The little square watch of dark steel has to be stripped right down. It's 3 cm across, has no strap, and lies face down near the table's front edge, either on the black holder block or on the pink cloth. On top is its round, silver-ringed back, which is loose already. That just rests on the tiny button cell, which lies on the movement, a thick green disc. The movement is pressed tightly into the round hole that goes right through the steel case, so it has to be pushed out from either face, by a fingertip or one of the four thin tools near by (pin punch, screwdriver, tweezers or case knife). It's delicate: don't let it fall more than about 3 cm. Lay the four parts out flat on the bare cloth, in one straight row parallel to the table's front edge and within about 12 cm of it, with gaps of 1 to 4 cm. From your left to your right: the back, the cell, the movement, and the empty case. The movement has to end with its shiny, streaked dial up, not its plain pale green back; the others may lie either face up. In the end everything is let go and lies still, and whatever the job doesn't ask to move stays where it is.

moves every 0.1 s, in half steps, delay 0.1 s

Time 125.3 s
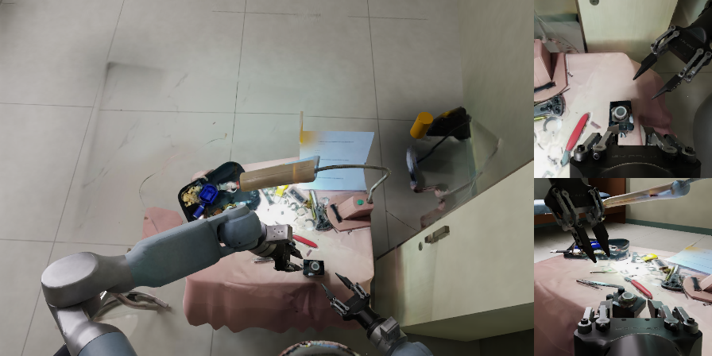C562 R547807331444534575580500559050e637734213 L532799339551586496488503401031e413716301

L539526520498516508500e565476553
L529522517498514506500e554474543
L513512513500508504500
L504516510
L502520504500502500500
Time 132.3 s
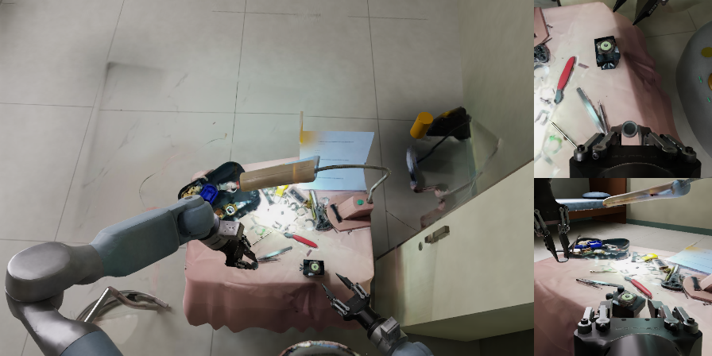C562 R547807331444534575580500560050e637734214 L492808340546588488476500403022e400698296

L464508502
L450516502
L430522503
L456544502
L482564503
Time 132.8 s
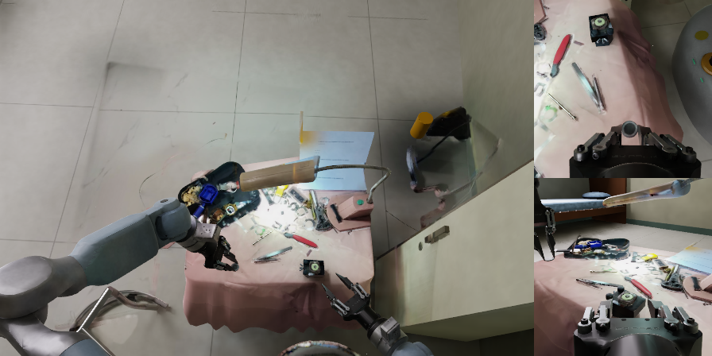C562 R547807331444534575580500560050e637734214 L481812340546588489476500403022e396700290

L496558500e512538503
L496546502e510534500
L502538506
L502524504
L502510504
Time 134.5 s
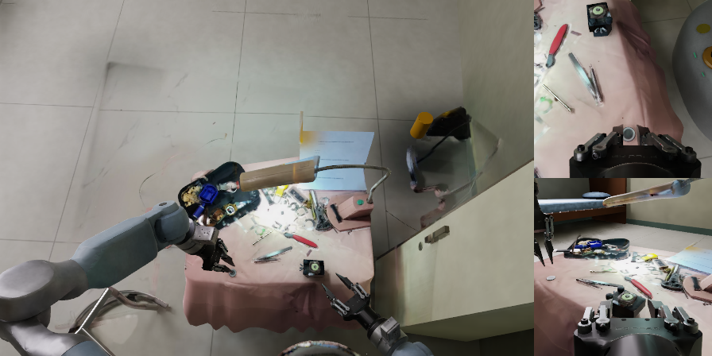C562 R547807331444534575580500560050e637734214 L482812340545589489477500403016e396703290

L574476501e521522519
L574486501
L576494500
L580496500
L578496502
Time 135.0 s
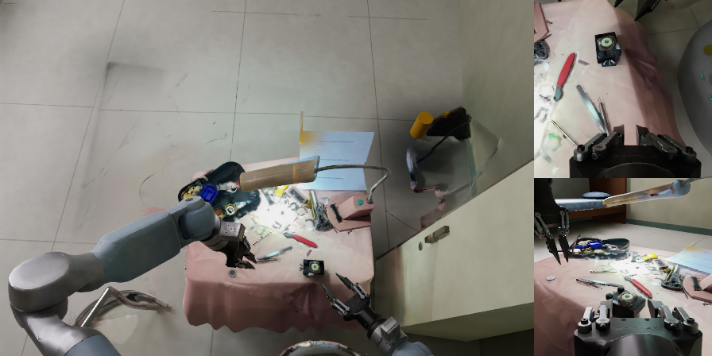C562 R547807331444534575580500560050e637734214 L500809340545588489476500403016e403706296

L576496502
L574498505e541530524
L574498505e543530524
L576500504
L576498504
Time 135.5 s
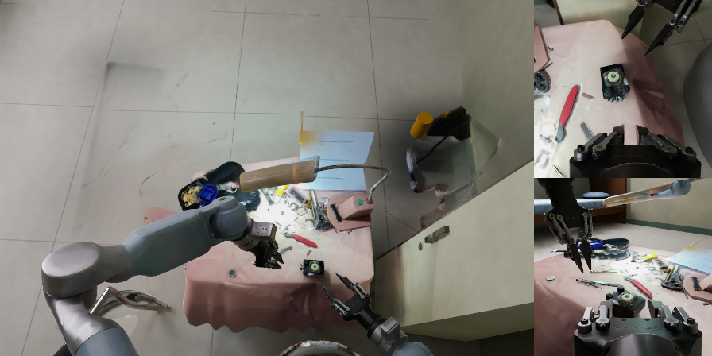C562 R547807331444534575580500560050e637734214 L519809340545588489476500403016e413711303

L570498505
L560498505
L548500506
L540500506
L530500505
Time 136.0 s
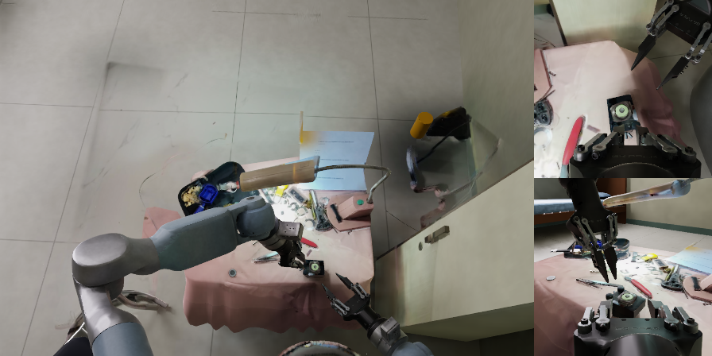C562 R547807331444534575580500560050e637734214 L533809340545588489476500403016e423715308

L524502505
L518506503
L516506503
L514506503e513488511
L514504503e513486513
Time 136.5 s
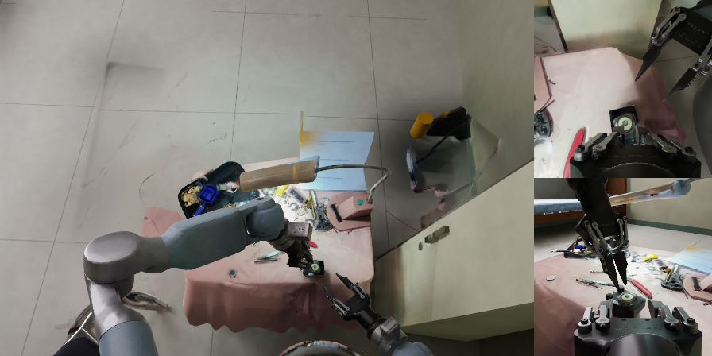C562 R547807331444534575580500560050e637734214 L538810340546588489477500403016e427716310

L510504506
L512504505
L510504504
L506502502
Le502492504
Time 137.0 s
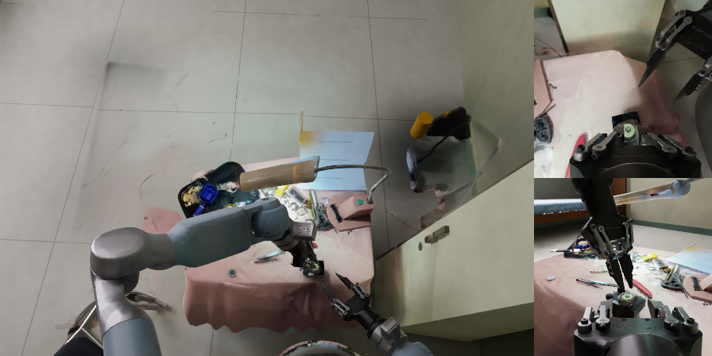C562 R547807331444534575580500560050e637734214 L540811341546588489476500403016e429715312

hold
hold
L502498504
hold
hold
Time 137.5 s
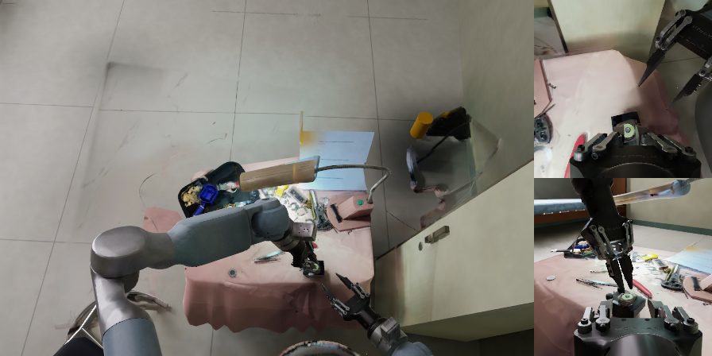C562 R547807331444534575580500560050e637734214 L540811341546588489476500403016e430714312

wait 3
L498510500
L496520500
L494524498
L496522498
L500512500
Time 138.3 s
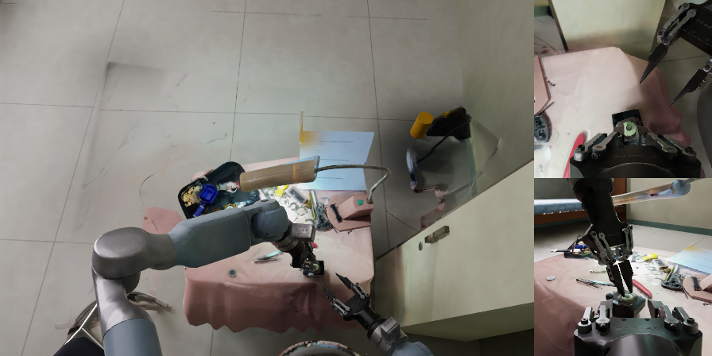C562 R547807331444534575580500560050e637734214 L540815341546588489476500403016e430715312

L500506498
L498506498500500500490e502490506
L498506498500500500490e502490506
L494506498500502502493
L496504500
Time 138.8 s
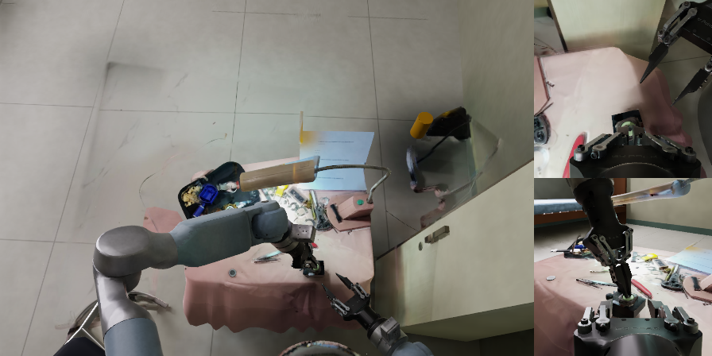C562 R547807331444534575580500560050e637734214 L540815341547588489476500403007e431714312

L496504500
L496504500
L496496500
L496490500
L496470500
L498454498
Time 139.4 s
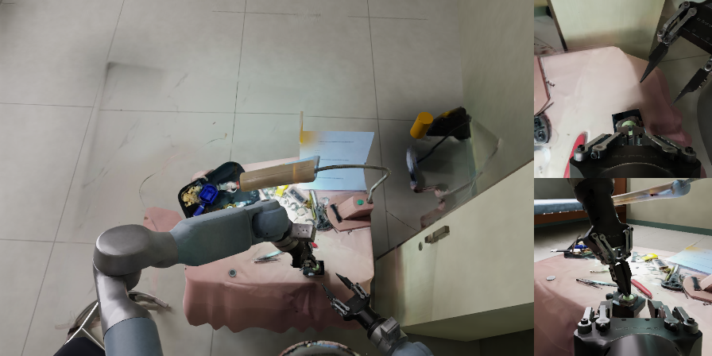C562 R547807331444534575580500560050e637734214 L540813341545588489476500403007e431713313

L502466500
L502486498
hold
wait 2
L480498497
L462500498
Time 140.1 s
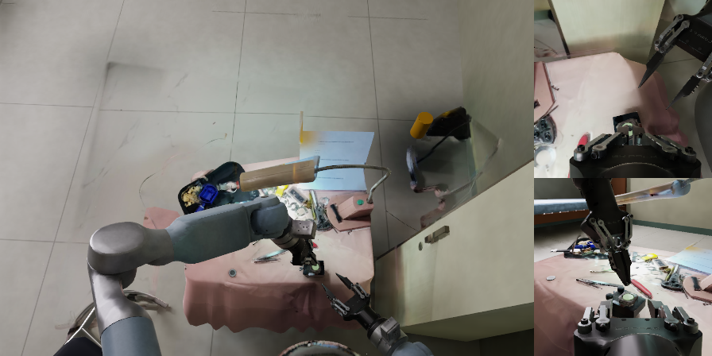C562 R547807331444534575580500560050e637734214 L539809341546588489476500403007e427710312

R496502504500500500491 L442500501
R492502508498500500491 L432500497
R492504510498500498494 L438500497
R493502512 L438498497
R489504515 L434498495
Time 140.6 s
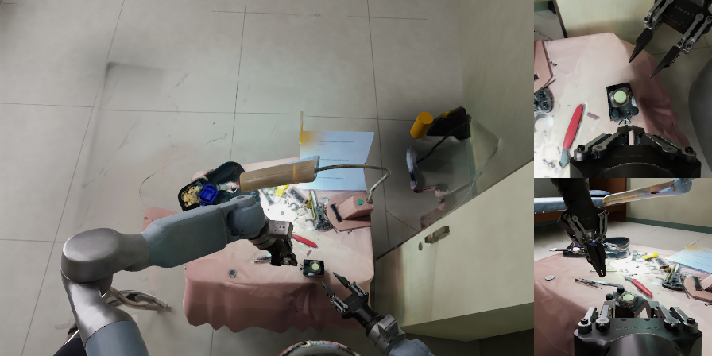C562 R545808333444535575580500559042e636736215 L523809340546588488476500403007e417707307

R489506517 L426500499
R492504508 L458500496
R492506510 L458498498
R487510517 L444498495
R485510523 L422502500
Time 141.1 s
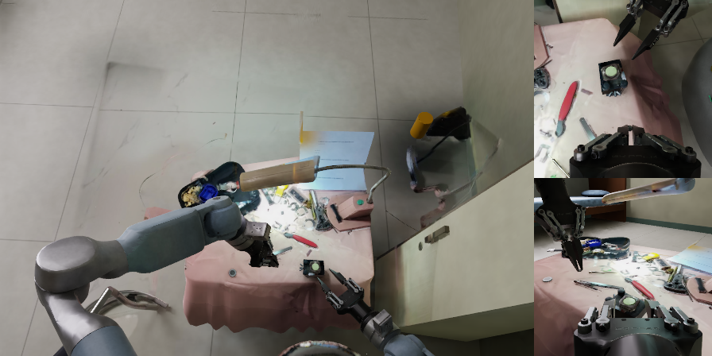C562 R543809337444535575580500559042e633739216 L508809340546588489476500403007e408704301

R491506514 L456500498
R493508512498500498500 L458506498
R489510515 L446512497
R487510519 L426518499e466506462
R489514517 L452542500e485524475
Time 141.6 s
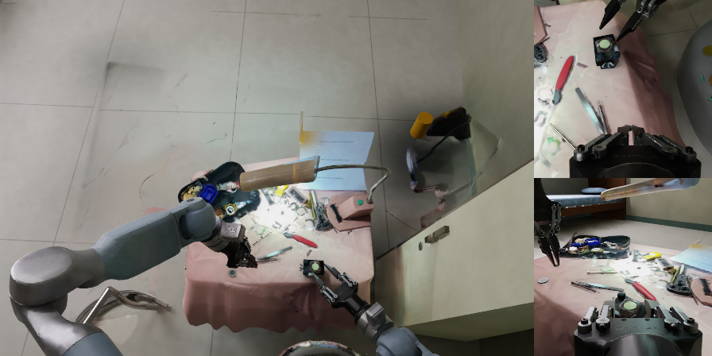C562 R540811341444536575580500559042e630743219 L493811339546588488475500403007e401703296

R491516514498500498500 L480562501
R494512510 L494554498
R496508508 L494542500
R496512504 L498540502
R496510502 L500530500
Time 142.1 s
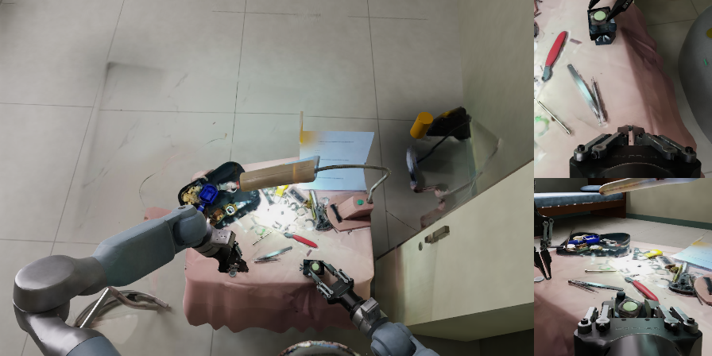C562 R538814343445537575581500559042e628746221 L491823340546588489476500403007e401708294

R500508502 L498514498
R500502502500498498474 L498504502500500500509
R500500500500500498474 L500502502500500500509
R500498500500500500482 L500502502500500500507
R500498498500500500485
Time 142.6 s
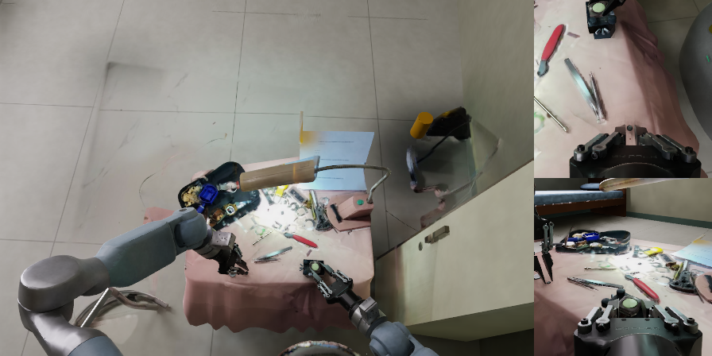C562 R538815343445537575580500559031e627747221 L490824340546588489476500403014e402709294

R500500498500500500485
R500500500500500500485
hold
R500492498 L500482498
R500486498 L498466500
R500486500 L498468502
R502470500 L488458503e479490479
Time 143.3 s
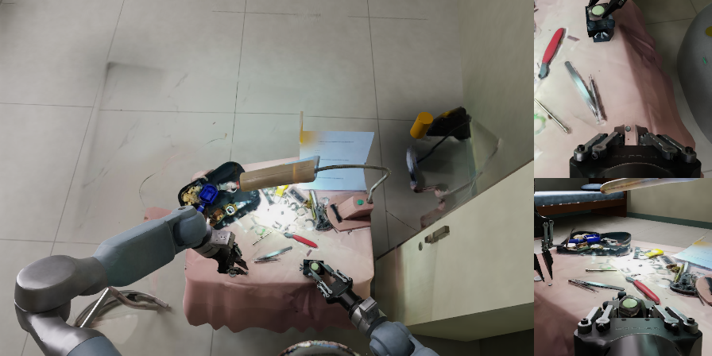C562 R537813343445537575580500560031e628746221 L490820340546588488476500403015e400708293

R502450500 L474444499e469482471
R500460500 L482460505
R498482498 L496484504
L502496500
hold
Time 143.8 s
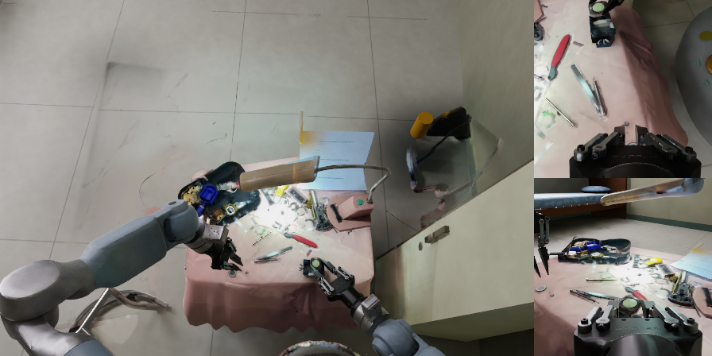C562 R538807343445537575580500560031e630744221 L486814340546588488476500403015e397705291

hold
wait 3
R474500501504498504490 L498500500500512500485
R450500502506498506490 L498498498500524500485
R432500501506498506490 L496500504502526500492
R428498501508500506490 L494502504502524500500
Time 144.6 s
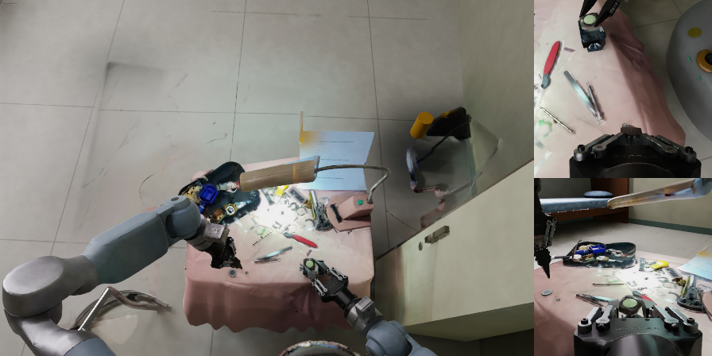C562 R530807343443534575580500560031e626748221 L487813339544588483463500407000e399705293

R438498501508500506490 L494502504500518502500
R438502501506498506490 L496502504500518502500
R434502505506498504490 L498502502500522500500
R434500503506498504490 L496502502500520500500
R434500501506498506490 L494502504500518500500
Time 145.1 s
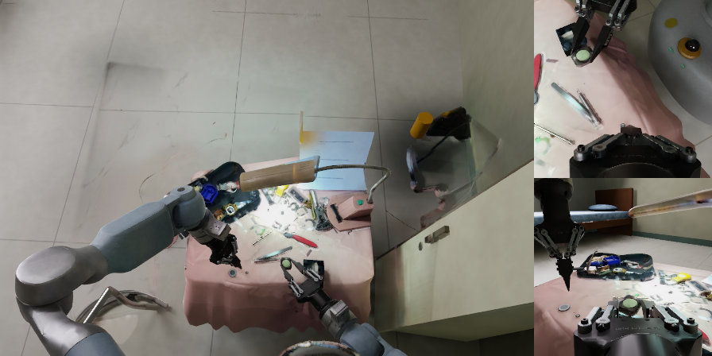C562 R513807343441526576579500561031e616756223 L486812339540588475446500416000e404705297

R430500501506500506490 L494502502500520500500e517510513
R436500501506500506490 L496502502500518502500e517510511
R442500501506498506490 L502502504500508500500
R444504503508498506490
R462502502533490468490
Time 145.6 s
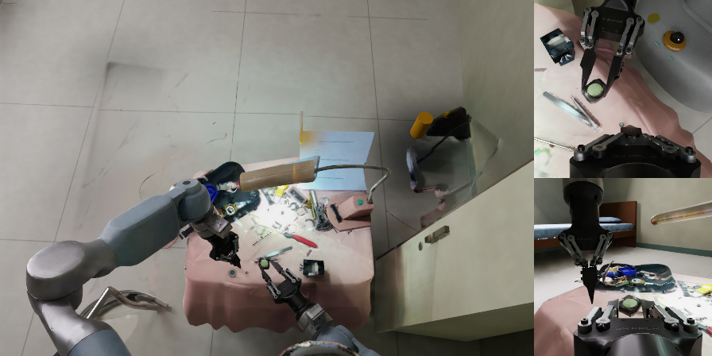C562 R498806343439518577579501562031e607761226 L485812339537588470437500422000e406706300

R488504501557484429490
R502500504564482419490
R496500500562480421490
R496500500562480419490
R498500502562482419490
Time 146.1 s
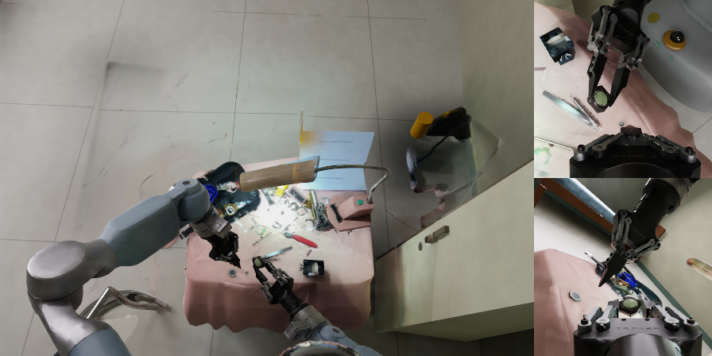C562 R496807343440518578539422548031e610760236 L485813339537588470437500422000e406706300

R498498500562482419490
R496496500562480419490
R496496500562480421490
R496496500564480421490
R496500498562480419490
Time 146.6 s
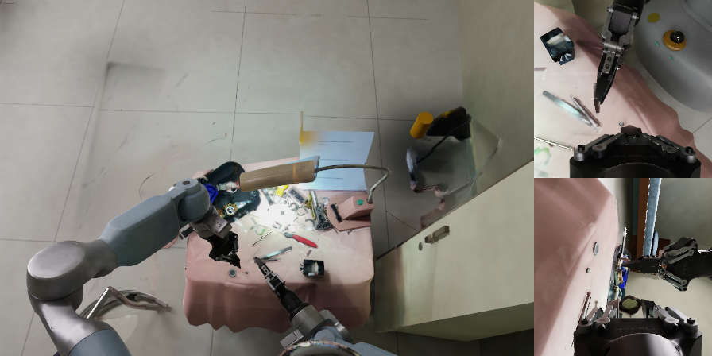C562 R496807343440517578464407493031e616755249 L485813339537588470437500422000e406706300

R498502500562480419490e508486536
R498498502562480419490e503492520
R500502502564482417490
R498498502564482419490
R498498502562482419490
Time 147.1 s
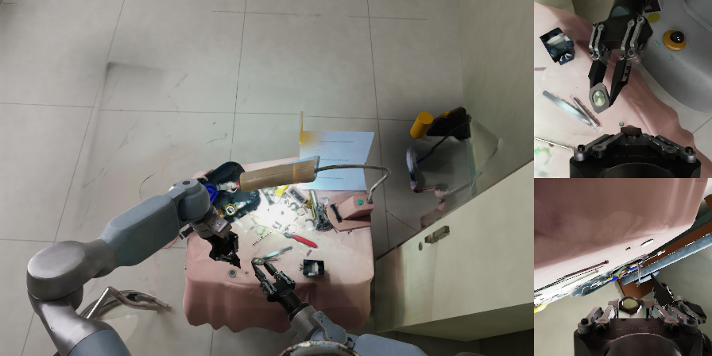C562 R496807343440517578421475444031e617752258 L485813339537588470437500422000e407706300

R500520502536490454490e490504510 L512504507
R500536502512500491490e478518493 L527510513
R502534500 L520508509
R500532500 L514508509
R500530502502502500490 L515508511
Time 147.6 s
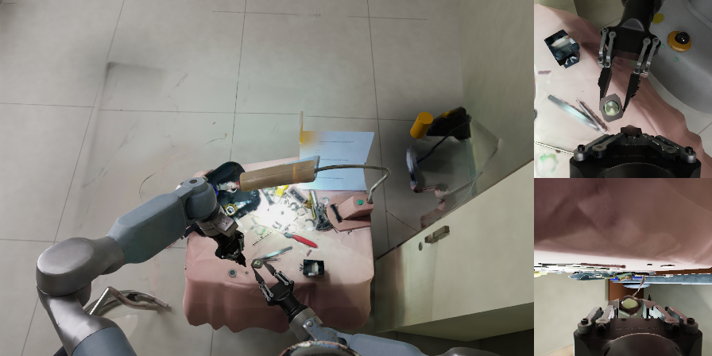C562 R496812344441516579420499440031e615753260 L489814341537588470437500423000e410708302

R500534500 L521508511
R500522498 L512504507
R500516500 L508504506
R498516498502500500490 L508504506
R498518498 L510504506
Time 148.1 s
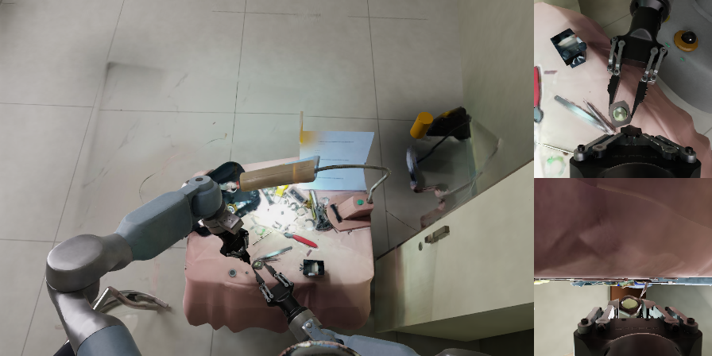C562 R496817344441515580419500441031e612755260 L493816343537588470436500423000e413709304

R498518498502502500490 L508502506
R498514500 L508502506
R498516498 L508504504
R500514500 L508504504
R498508498 L504502504
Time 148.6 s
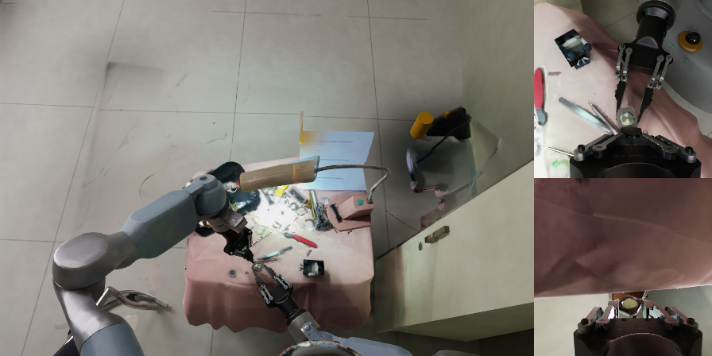C562 R497821344442514581419500442031e610756259 L495817344537588470437500423000e415710305

R498504498
hold
hold
R496500498
R496500498
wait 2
L508510492
L515518487
L517520481
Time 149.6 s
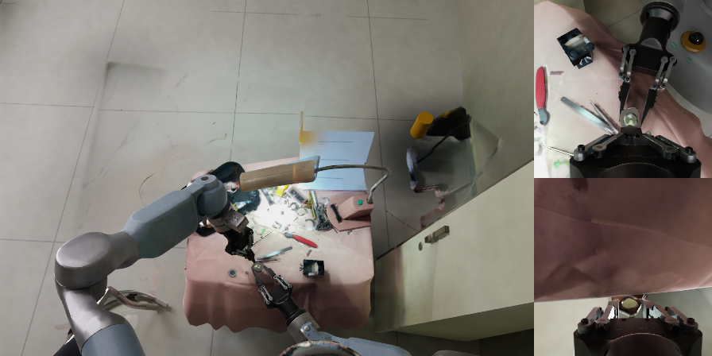C562 R496821344442514580419500442031e609757259 L497818344537588471437500422000e416710306

L509512486
L504510492
L506510494
R498496502 L506512494
R496490502 L504512492
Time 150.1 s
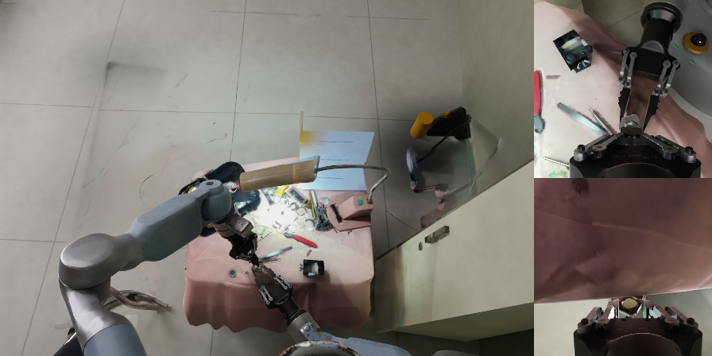C562 R496822344442515580419501442031e610757259 L499820343537588470437500422000e417712306

R494486504 L504510492
R490480504 L506510490
R488476507 L506512490
R488474507 L505512488
R486472507504500506490 L506510490
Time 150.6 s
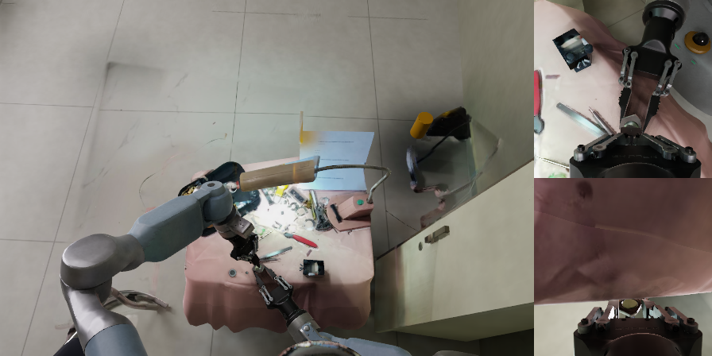C562 R497823344443517581418501442031e610756259 L499821343537588471437501422000e417712306

R486472507504498506490 L504508490
R484472505504498506490 L501508488
R484472505504498506490 L501508488
R484472507504498506490 L501508488
R484472507504498506490 L501508488
R484472507504498506490 L501508488
R484472507504498506490 L502508490
R484472507504498506490 L502508490
R486474505502498506490 L501508488
R488476505 L501508488
R488480503 L501508488
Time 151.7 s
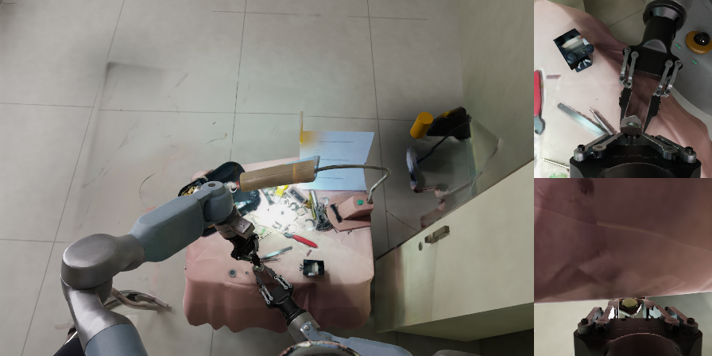C562 R497822344443517580418501442031e610756260 L499821343537588471438501422000e418713306

R488480503 L501508488
L506504490
R502508496 L508502492
R502508496 L508502492
R502508496 L508502492
R502508496 L508502492
R502508496 L508502492
R502508496 L508502492
R502508496 L508502492
R502506498 L508502492
R502506498 L508502492
R502506496 L496474502
R502506496 L484448511
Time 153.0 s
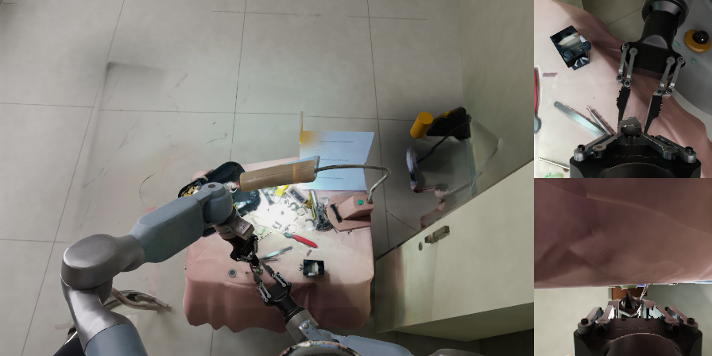C562 R494817345442513580419499441031e610756260 L498821342536588470437499422000e417712305

R506512500 L485442515
R522520497 L477452517
R532520496498502496490 L466458510
R556522491498504494490 L446466503502500500540
R570524489498504494490 L436472495502502500540
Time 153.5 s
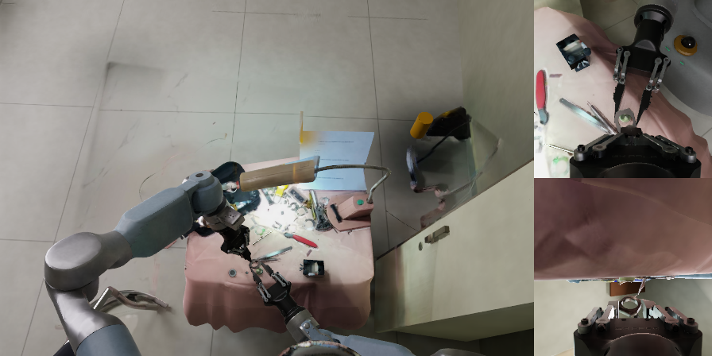C562 R497816344441511580419499441031e612755259 L491810344537588470437500422007e411706303

R558524489496502494490 L450484492500500500540
R559528487496502496490 L458488494502500500522
R571530485 L451486490502502500510
R563548487496504494490 L452488494
R540556492496502494490e501508474 L466492496
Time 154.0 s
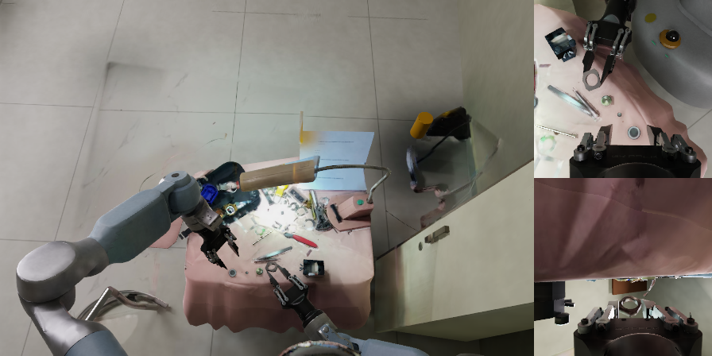C562 R509818342442511580419499441031e618752257 L478807342537588470437500422049e404703298

R520546493496502494490e493512476 L486496497
R524536497496504494490 L492498498
R518528497496502494515 L496498500
R518526497496502494515 L496498500
R520524499498504496513 L496498500
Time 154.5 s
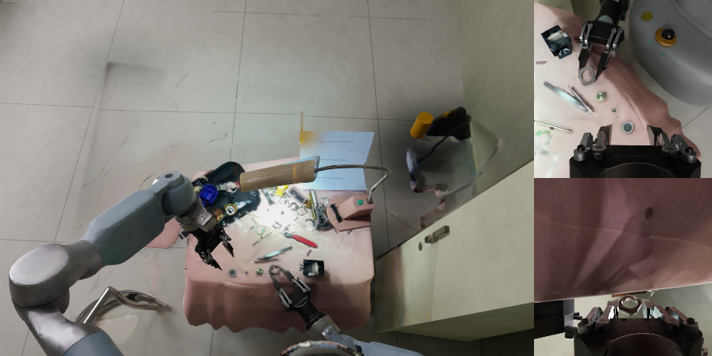C562 R509821342441512580420499440041e618753254 L477806341537588470437500423049e402702297

R520524499498504496500 L496498500
R518524497496502494500 L496498502
R518524495496502494500 L494498502
R518524497496504496500 L496500500
R525512489496504496500
